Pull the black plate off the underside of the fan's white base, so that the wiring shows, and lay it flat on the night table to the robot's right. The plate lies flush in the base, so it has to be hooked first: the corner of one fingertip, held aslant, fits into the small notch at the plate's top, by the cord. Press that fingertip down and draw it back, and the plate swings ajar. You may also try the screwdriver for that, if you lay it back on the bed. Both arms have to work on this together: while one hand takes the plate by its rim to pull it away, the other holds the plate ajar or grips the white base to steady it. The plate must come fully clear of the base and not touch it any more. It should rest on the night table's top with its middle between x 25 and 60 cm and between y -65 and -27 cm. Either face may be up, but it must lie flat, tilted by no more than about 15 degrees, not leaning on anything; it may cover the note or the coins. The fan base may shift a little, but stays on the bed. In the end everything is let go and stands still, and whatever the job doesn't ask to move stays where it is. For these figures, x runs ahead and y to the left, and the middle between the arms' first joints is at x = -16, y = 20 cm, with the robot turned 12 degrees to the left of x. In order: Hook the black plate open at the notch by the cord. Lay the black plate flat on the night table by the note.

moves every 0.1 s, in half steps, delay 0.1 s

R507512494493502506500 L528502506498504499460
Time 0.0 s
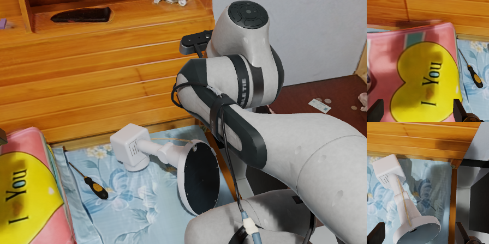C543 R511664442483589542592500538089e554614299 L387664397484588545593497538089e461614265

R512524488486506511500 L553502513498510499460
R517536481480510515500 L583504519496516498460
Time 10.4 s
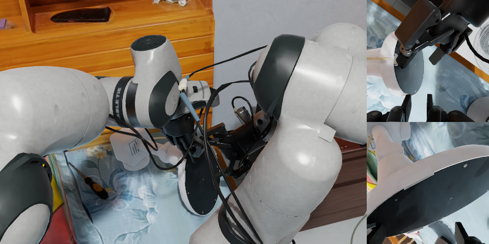C543 R510710430419556482558572461089e550588359 L504692422524597506576485436024e439586316

R520512470502500505500 L501506503
R521512468501498507500 L500506504
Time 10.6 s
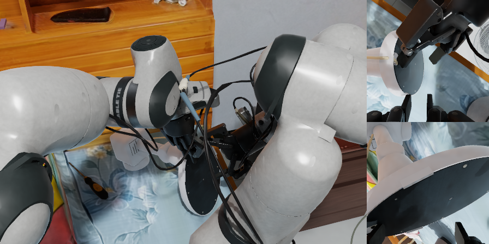C543 R511711430418555483557573462089e550588359 L504693422524597506576485436024e439586316

R522512464501498507500 L502506505
R522512464501498507500 L502506505
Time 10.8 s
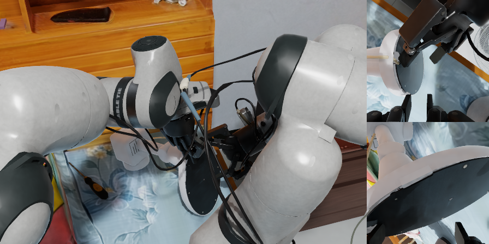C543 R511710430417554484556574463089e550588358 L504693421524597506576485436024e439586316

R522512464501498507500 L502508505
R522512464503498508500 L502506505
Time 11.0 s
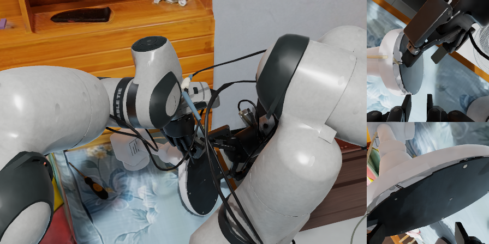C543 R512710429416552484554576464089e551588358 L504693421524597505575485436024e439586317

R522514464503498508500 L501506507
R524514465502498505500 L501506507
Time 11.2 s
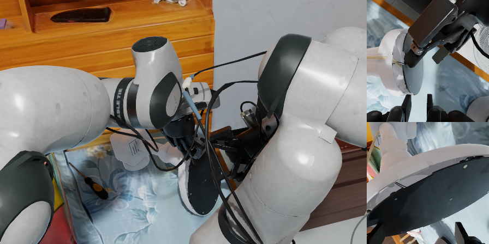C543 R513710428415551485553578465089e551589358 L504693421524597505575485436024e440586317

R523514467502500505500 L501508507
R522516466 L501508507
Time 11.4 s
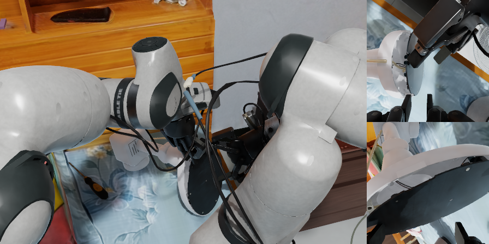C543 R513710428414550486551579467089e551589358 L504694421524597505575485436024e440586317

R520514465500498504500 L502508505
R517516466 L502508505
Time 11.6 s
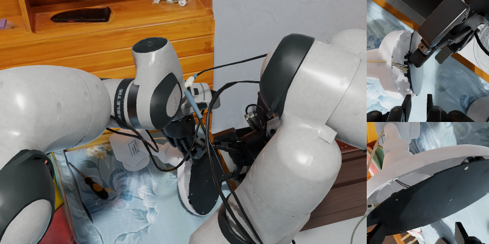C543 R514710427414549487550580468089e552589358 L504694422524597505575484436024e440586317

R516516468 L502506505
R514516469 L500504504
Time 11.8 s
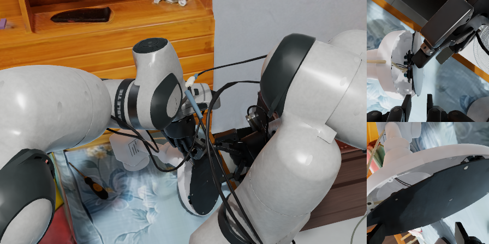C543 R515710427413548487549581468089e552589358 L504694422524597505575484436024e440586318

R513516471 L499504506
R513516471 L499504506
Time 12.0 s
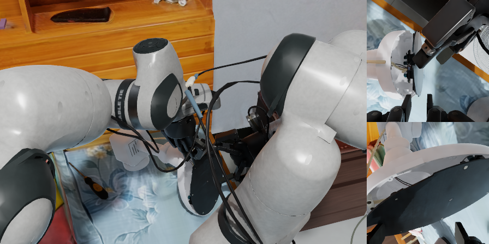C543 R515710427413548487549581469089e552589358 L504694422524597505575485436024e440586318

R512516473 L498504504
R511516474 L499504502
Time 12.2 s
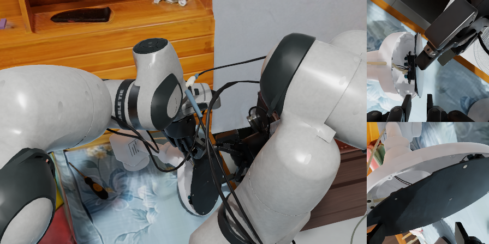C543 R515710426413547487549581468089e552589358 L505694422525597506575485436024e440586318

R511516476
R509516475
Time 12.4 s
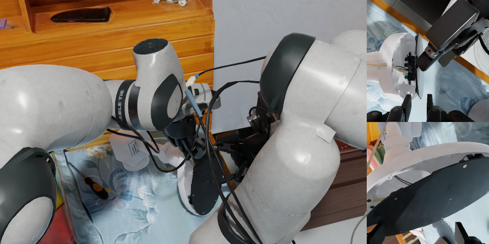C543 R515710426413547487549581468089e552589358 L505695423525597506575485436024e440586318

R509516475 L496502498
R509516475
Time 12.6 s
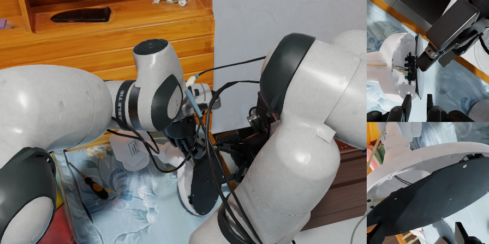C543 R515710426413547487549581468089e552589358 L505695423525597506576485436024e440586318

R511516476
R511516476
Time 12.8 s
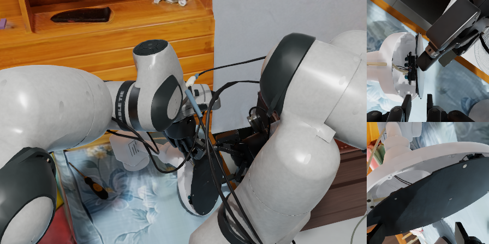C543 R515710426413547487549581468089e552589358 L505695422525597506576485436024e440586318

R511516476
R511516476
R511516476
R511516476 L506520507499500502500
R511516476 L513542515497498503500
R511516476 L518556514
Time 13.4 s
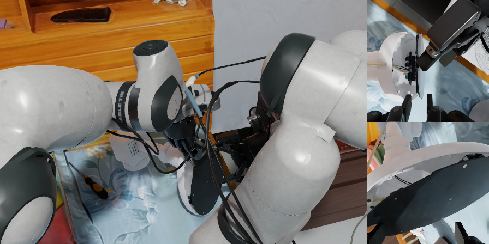C543 R515710426413547487549581468089e552589358 L505696423524597507576486436024e440586319

R511516476 L520564513
R511516476 L517552512
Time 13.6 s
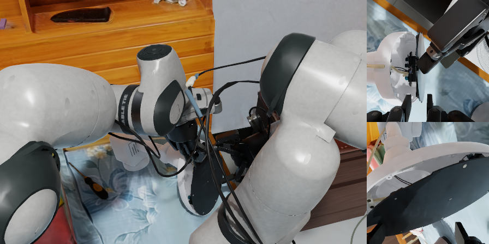C543 R515710426413547487549581468089e552589358 L506700423523597506576486437024e441586322

R511516476 L513540510
R511516476 L508522508497500501475
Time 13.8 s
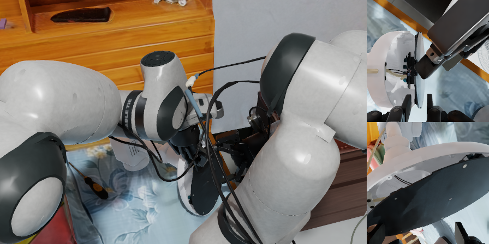C543 R515710426413547487549581468089e552589358 L506703424523597506576486437024e441587325

R511516476 L506510507497500501475
R511516476 L504504506500500500478
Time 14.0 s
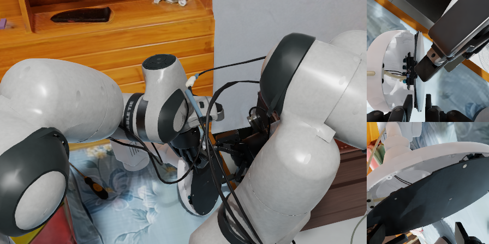C543 R515710426413547487549581468089e552589358 L507706424523597505576485437016e442587327

R511516476 L506500507500500500489
R509516475 L507500505498500499493
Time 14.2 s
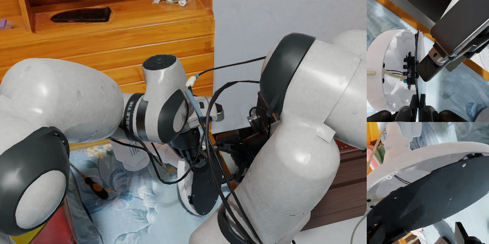C543 R515710426413547487548582468089e552589358 L507706424523597505576486437007e442587327

R509516475 L507500505498500499493
R508516477 L507500505498498499493
R508516477 L507500505
R508516477 L507500505
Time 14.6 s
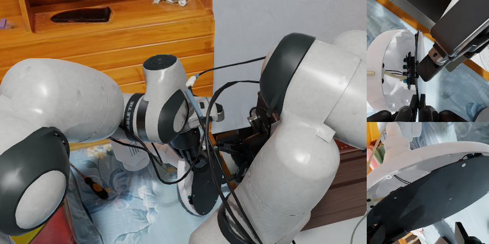C543 R515710426413547487548582468089e552589358 L507706424523597505576486437007e442587327

R508516477 L507500505
R508516477 L505500504
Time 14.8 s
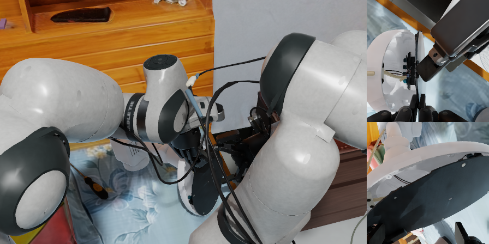C543 R515710426413547488548582468089e552589358 L507706424522597505576486437007e442587327

R507506484 L509496500
R509494491 L515492496
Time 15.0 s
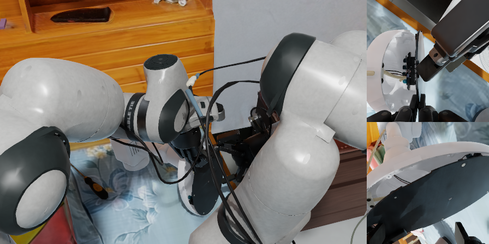C543 R516710426412547488548582468089e552589358 L507706424523597505577486437007e442587327

R516488483496496498500 L523488488
R522482475496496498500 L529482480
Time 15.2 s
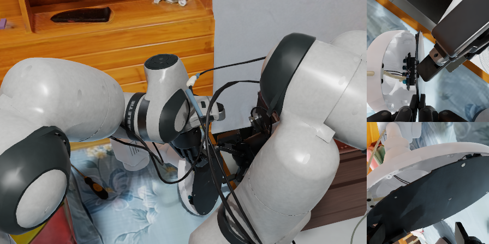C543 R516710426413547488548582468089e552589358 L507706424523597505577486438007e442587327

R530470467496496498500 L534478473
R532462462 L533476471
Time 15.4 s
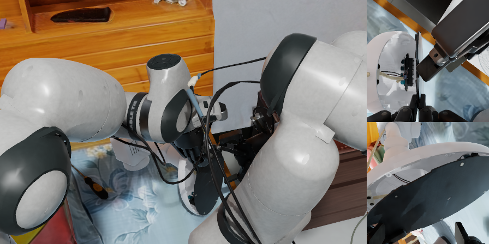C543 R518710426413548488549581468089e552589357 L509705423523597505577485438007e442587327

R544444465 L527472475
R556430468 L519470478
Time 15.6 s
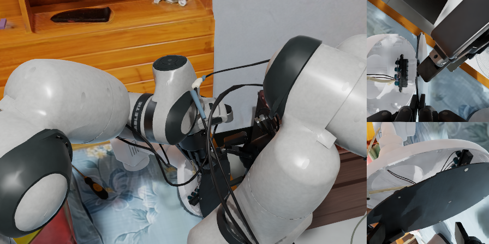C543 R522709423414549487551580468089e553589354 L513705422523597505577485438007e443587327

R547434477 L509474480
R551420490499500502500 L502480477498500499493
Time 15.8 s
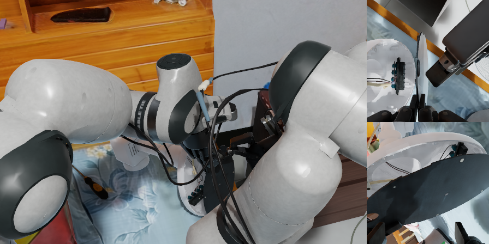C543 R526707421414549486551580468089e554589350 L515703422523597506577485438006e443587327

R552412497500500500500 L496482474497498497493
R553408499501498498500 L494482473495498496493
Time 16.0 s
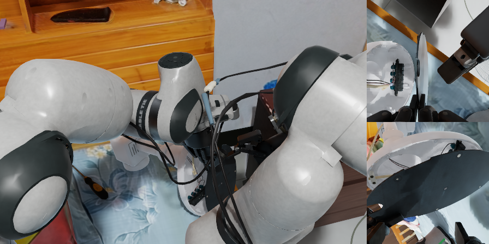C543 R529704420414549486551580468089e554590348 L516703422524597506577485438006e443587327

R558404502508496486500 L499476473495494491493
R563402502516494474500 L501472474495492487493
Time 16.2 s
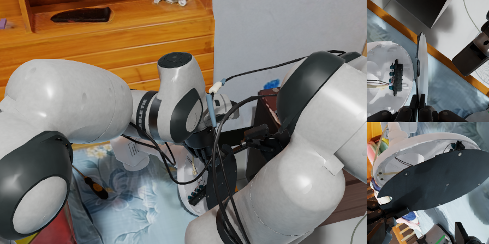C543 R534699420415550486552580469089e555590344 L516702422525597506577484439006e443587327

R547418499514496478500 L496474474494494489493
R548414500518498475500 L500470476494492484493
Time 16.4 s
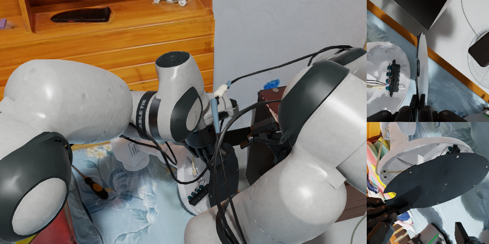C543 R539695421419556486558577473089e554591339 L517701421528596505579481441006e443587326

R553414499519498471500 L503468477493490482493
R544428495515498476500 L502472477494492484493
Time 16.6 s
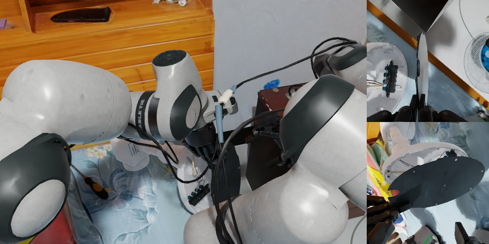C543 R542690422422562488563574477089e554593333 L518700422531595505580477445006e442587325

R548424500518498473500 L510466483493490477493
R555422498520496470500 L521462487491486470493
